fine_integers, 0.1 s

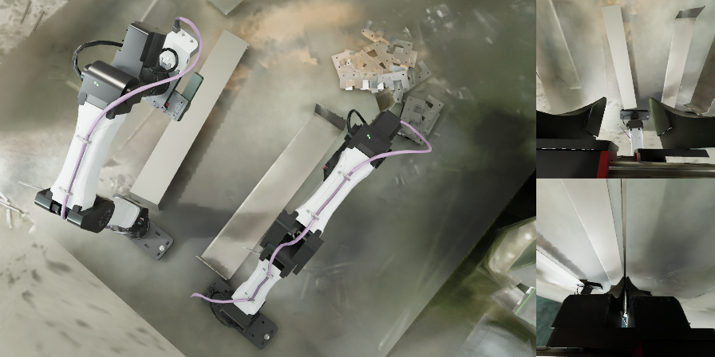R 383 -138 136, -3 18 -98, -4 -98 -18, 2. L 274 220 325, 50 2 -87, 1 -100 -2, 87. Camera 98 -190 1333, 16 13 -98, 63 -78 0
38316,-13846,13551,-29601,505,515,184,27398,22013,32462,-30129,-132,-8064,8693

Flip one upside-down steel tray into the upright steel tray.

36930,-10332,17498,-26855,8,-477,0,27392,22010,32465,-30130,-129,-8064,8696
